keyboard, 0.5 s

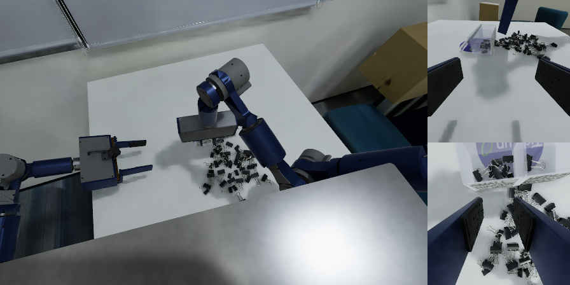R -23 576 360, -4 96 26, 99 -1 17, 34. L -219 570 302, 87 35 34, 36 0 -93, 86. Base. Head -14 58. Camera 655, 0 85 52, 100 0 0

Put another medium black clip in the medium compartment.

R> d2 f11 s28 i2 e4
